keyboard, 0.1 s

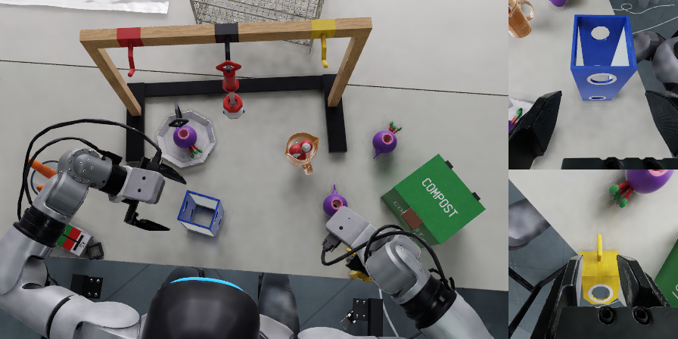R 185 853 62, -9 99 6, 68 1 73, 32. L -144 822 146, 73 64 -23, -29 -2 -96, 80. Camera 927, 0 97 25, 100 0 0

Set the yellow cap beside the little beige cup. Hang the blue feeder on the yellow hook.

R> f1 x1 L> d1 f1 s1
